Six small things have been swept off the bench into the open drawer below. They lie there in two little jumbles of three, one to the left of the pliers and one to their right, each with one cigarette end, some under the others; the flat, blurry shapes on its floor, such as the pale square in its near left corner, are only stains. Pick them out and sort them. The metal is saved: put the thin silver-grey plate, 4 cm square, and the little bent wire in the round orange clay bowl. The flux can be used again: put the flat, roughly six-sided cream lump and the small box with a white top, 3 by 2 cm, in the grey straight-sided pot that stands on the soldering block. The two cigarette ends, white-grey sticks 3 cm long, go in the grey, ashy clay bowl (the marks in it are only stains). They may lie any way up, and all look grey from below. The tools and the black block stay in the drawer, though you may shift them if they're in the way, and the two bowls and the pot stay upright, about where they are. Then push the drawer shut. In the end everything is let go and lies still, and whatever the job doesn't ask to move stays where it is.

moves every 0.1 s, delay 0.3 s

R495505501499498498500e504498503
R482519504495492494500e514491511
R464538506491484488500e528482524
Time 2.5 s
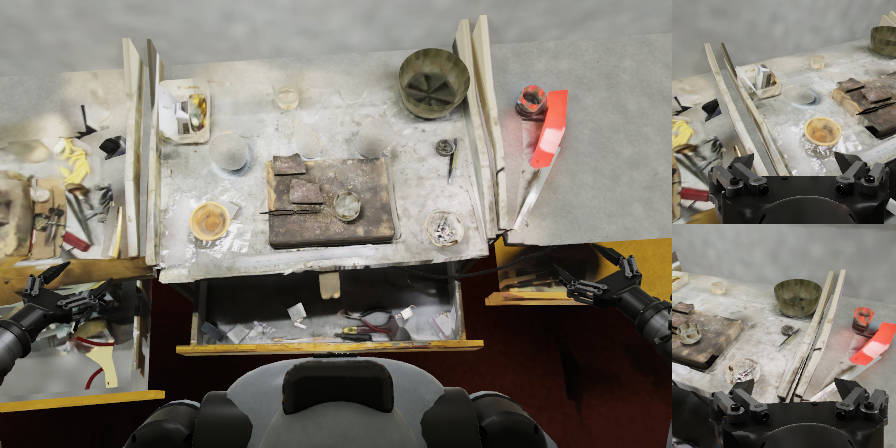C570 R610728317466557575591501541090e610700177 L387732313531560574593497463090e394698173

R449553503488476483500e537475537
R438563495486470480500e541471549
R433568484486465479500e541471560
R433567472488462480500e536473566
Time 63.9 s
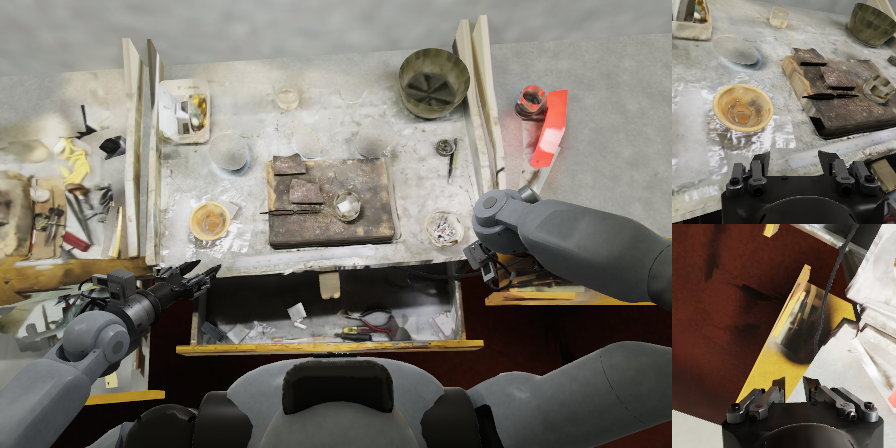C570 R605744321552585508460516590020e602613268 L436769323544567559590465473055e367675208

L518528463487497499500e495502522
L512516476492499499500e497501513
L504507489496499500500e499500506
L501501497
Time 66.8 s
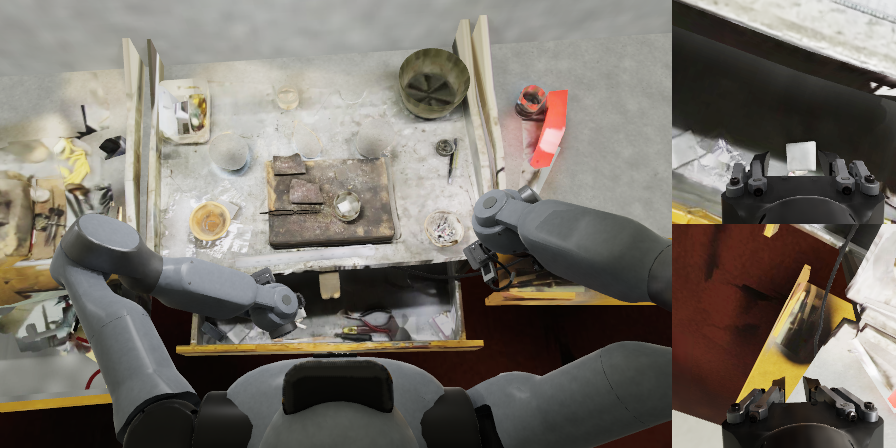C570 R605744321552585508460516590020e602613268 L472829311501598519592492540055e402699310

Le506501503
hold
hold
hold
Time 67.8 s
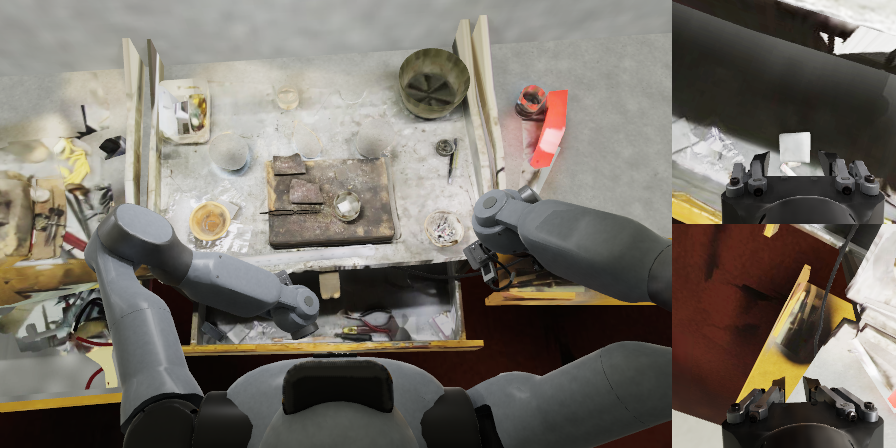C570 R605744321552585508460516590020e602613268 L475833309495598517591498541055e412702314

L499508500
L500509501
L500511501
L499509500
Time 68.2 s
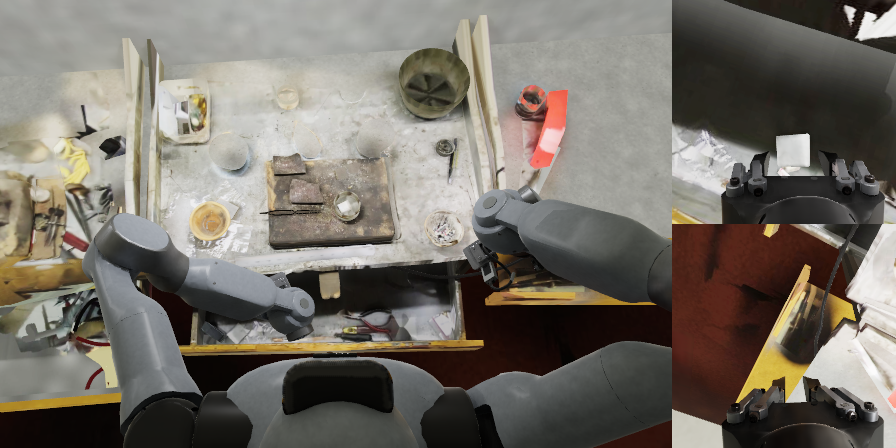C570 R605744321552585508460516590020e602613268 L476837310498598518592495540055e410706312

L499507500
L499506499
L499505499
L499504499
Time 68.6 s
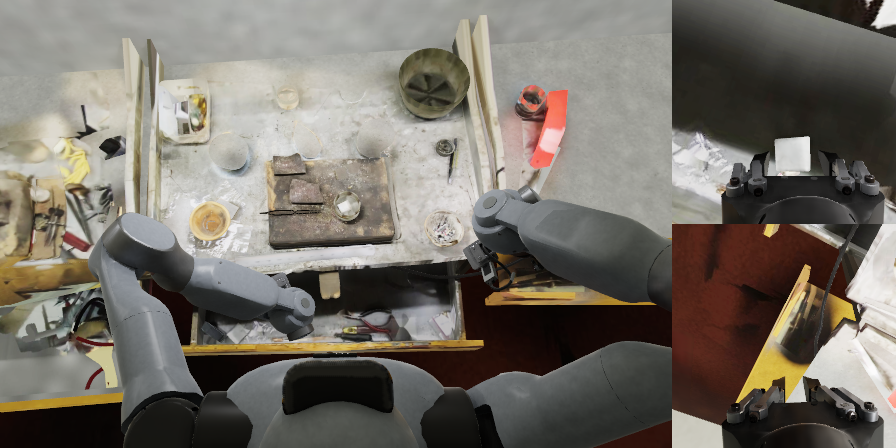C570 R605744321552585508460516590020e602613268 L476841311498598518592494540055e412707313

L500503500
L500503500
L500502499500500499460
L500501499500500500460
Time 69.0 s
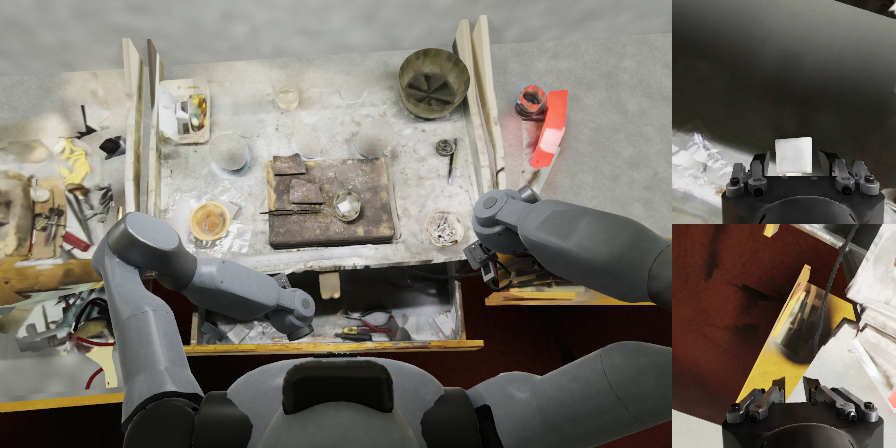C570 R605744321552585508460516590020e602613268 L476842311498598518592494540055e413707313

L499501498500500500460
L499501498500500500461
L499500498500500500461
L499500498499500500461
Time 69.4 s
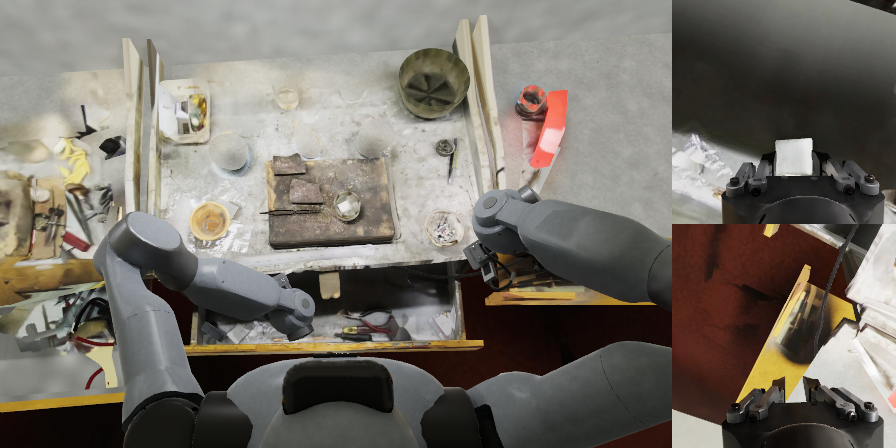C570 R605744321552585508460516590020e602613268 L476843311499598518592494539040e414707314

L499494498
L499488498
L499485499
L500484499e488497495
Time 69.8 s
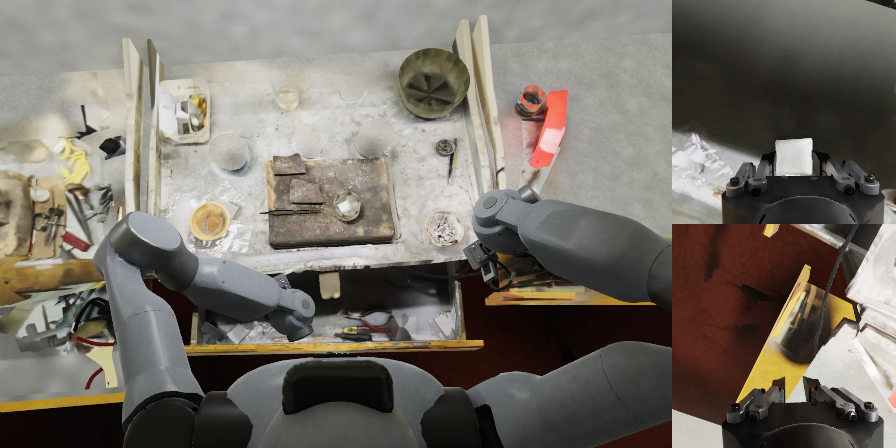C570 R605744321552585508460516590020e602613268 L476843311499598518592494539040e414707314

L500489500e488501493
L502496499
L500500498
hold
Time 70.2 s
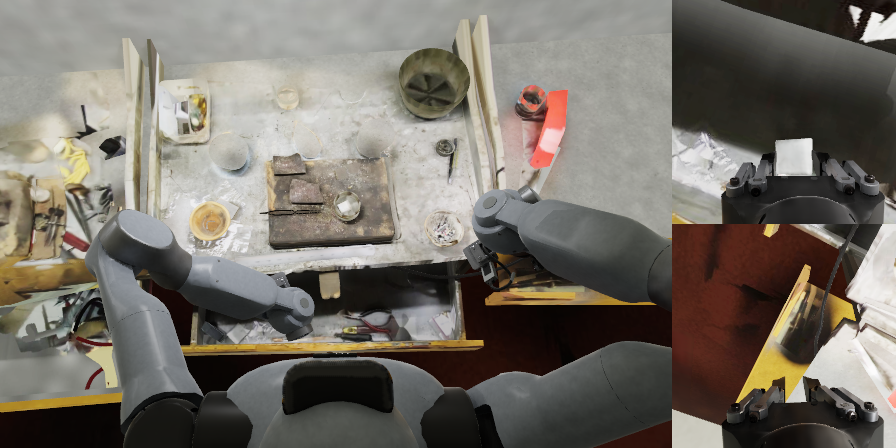C570 R605744321552585508460516590020e602613268 L476837311498598518592494539040e411704313

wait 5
L497493499e494495499
L488476499497502500490e479482493
L479451500494504499490e459464484
L475427503495506498490e445451472
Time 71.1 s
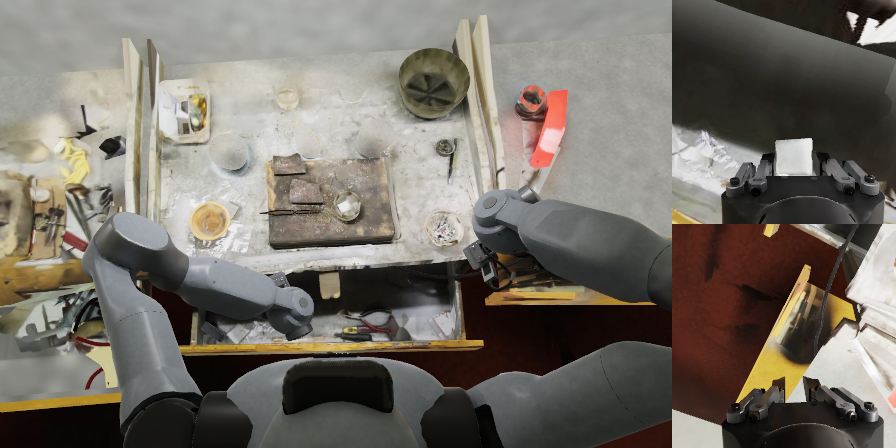C570 R605744321552585508460516590020e602613268 L475836310499598518592494540040e408703312

L475411500497510497490e440446458
L476405497500513497490e442449445
L478407497505514498490e449458438
L481418496508514499490e460469438
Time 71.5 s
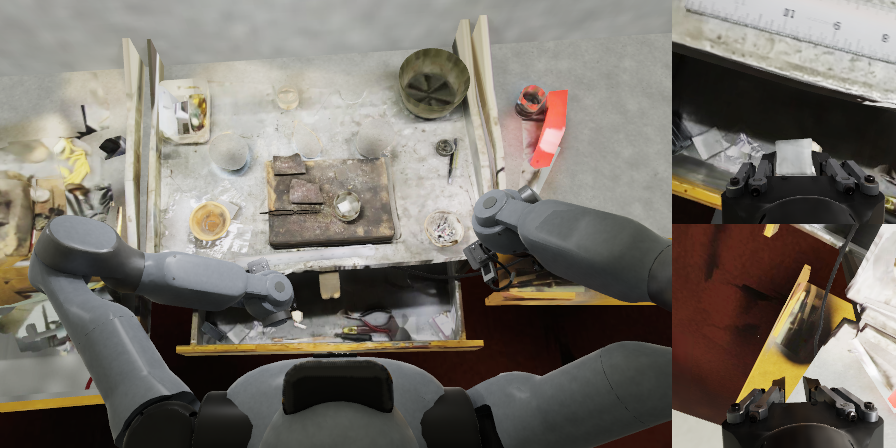C570 R605744321552585508460516590020e602613268 L465815308500600509595497532040e392691303

L486437496508512501490e472481448
L492461498506508501490e485491468
L499483500504503500490e494496486
L499495502
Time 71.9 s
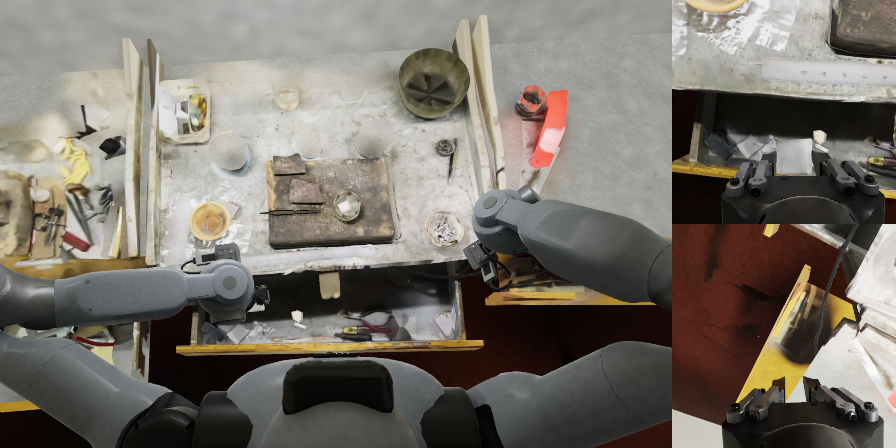C570 R605744321552585508460516590020e602613268 L455781306503599513599495513040e372675282

hold
hold
hold
hold
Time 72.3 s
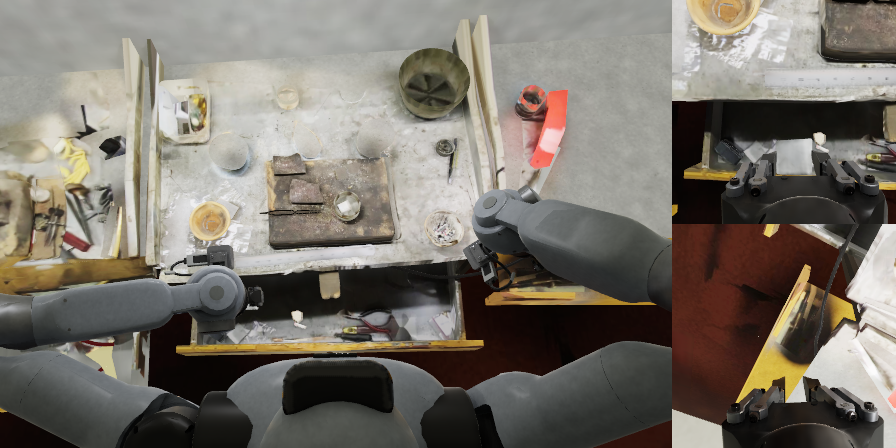C570 R605744321552585508460516590020e602613268 L454775306503598518600495508040e369673275

L500499507501501500490e500499499
L499499524505502498490e498499495
L497498547511503496490e495499488
L489497561515504496490e493499482
L481495566516506497490e492499478
L471494564514508499490e492499476
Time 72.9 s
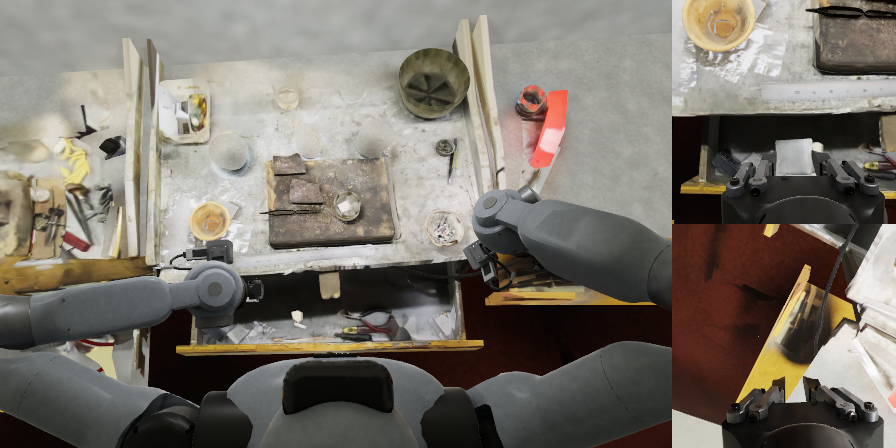C570 R605744321552585508460516590020e602613268 L454774313506597523600492505040e368673273

L463495558513508501490e493500475
L456498548510508503490e494501476
L454502534506507505490e495502478
L455503524504505505490e496502481
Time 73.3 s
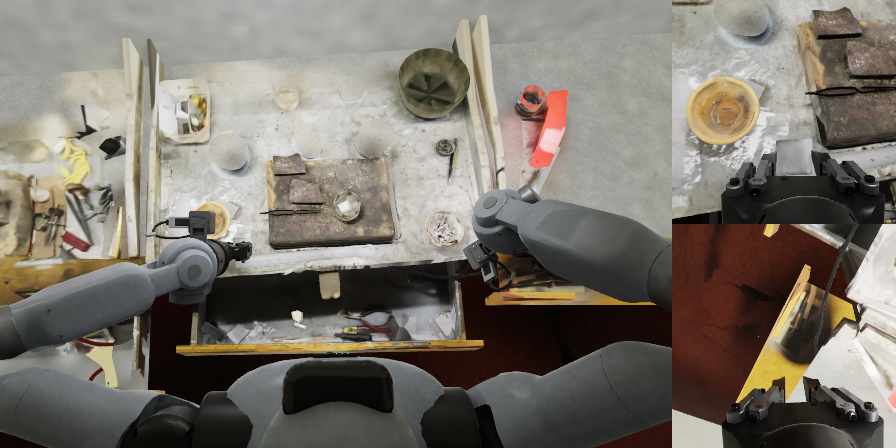C570 R605744321552585508460516590020e602613268 L447772339514589543599489490040e365673265

L464504514502504504490e497501484
L476503506500502503490e498501490
L490502502e499500496
L499500502
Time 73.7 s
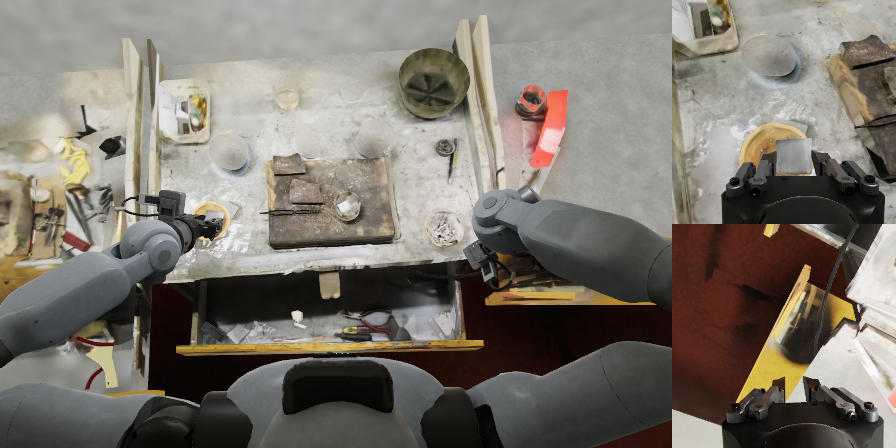C570 R605744321552585508460516590020e602613268 L431772353514586549598496478039e363674257

hold
hold
hold
L504505501
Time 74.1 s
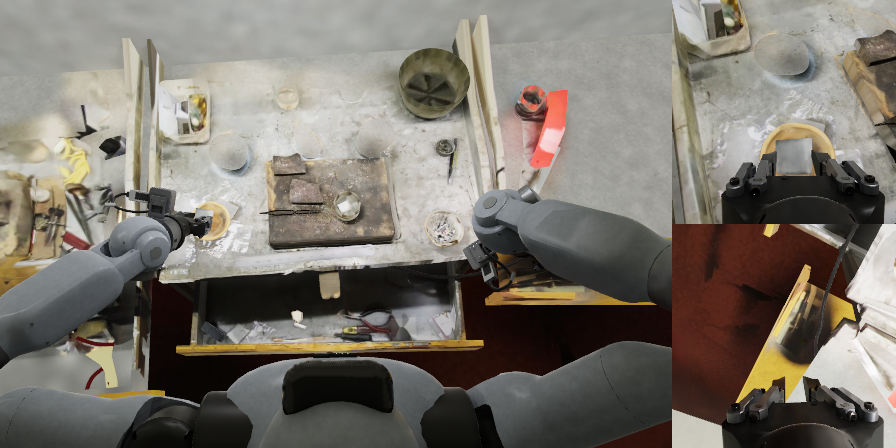C570 R605744321552585508460516590020e602613268 L426773354513586549597498477039e362674255

L507510502
L505510499
L501511498
L499512499
L500514499
L500512499
